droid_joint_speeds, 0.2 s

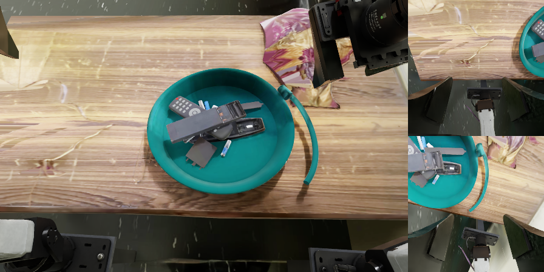R joints 22 88 100 -78 2 4, 287 -202 270, 40 12 -91, 29 -96 0, 87. L joints 12 86 111 -88 5 10, 276 357 317, 46 1 -89, 1 -100 -1, 87. Camera 7 -1 599, 43 5 -90, 5 -100 -2

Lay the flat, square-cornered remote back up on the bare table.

[0.30, 0.17, 0.03, 0.12, 0.06, 0.08, 0.00, 0.00, 0.00, 0.00, 0.00, 0.00, 0.00, 0.00]
